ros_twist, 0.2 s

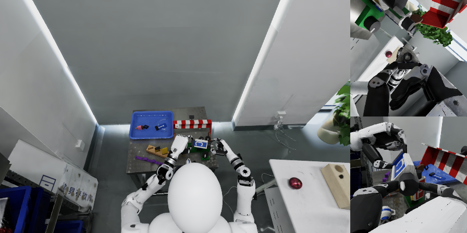R 468 -160 184, 30 95 -2, 95 -30 -2, 28, tips -5 111 212, -5 156 204, -15 117 145, -33 120 143, -51 125 142. L 477 -53 196, 17 -94 -30, 66 -12 74, 35, tips 86 97 177, 88 162 182, 74 120 126, 90 121 117, 107 125 111. Camera -59 52 1117, 62 -1 -78, -1 -100 0

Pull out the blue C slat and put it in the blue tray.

right_twist: {linear: {x: 0.000, y: 0.001, z: 0.001}, angular: {x: 0.00, y: 0.00, z: 0.00}}
right_gripper: {position: 0.000}
right_thumb: {thumb_x: 0.000, thumb_y: 0.000, thumb_z: 0.000}
right_index: {index_x: 0.000, index_y: 0.000, index_z: 0.000}
right_middle: {middle_x: 0.000, middle_y: 0.000, middle_z: 0.000}
right_ring: {ring_x: 0.000, ring_y: 0.000, ring_z: 0.000}
right_little: {little_x: 0.000, little_y: 0.000, little_z: 0.000}
left_twist: {linear: {x: 0.027, y: 0.105, z: 0.001}, angular: {x: -0.01, y: 0.00, z: 0.04}}
left_gripper: {position: 0.000}
left_thumb: {thumb_x: 0.000, thumb_y: 0.000, thumb_z: 0.000}
left_index: {index_x: 0.000, index_y: 0.000, index_z: 0.000}
left_middle: {middle_x: 0.000, middle_y: 0.000, middle_z: 0.000}
left_ring: {ring_x: 0.000, ring_y: 0.000, ring_z: 0.000}
left_little: {little_x: 0.000, little_y: 0.000, little_z: 0.000}
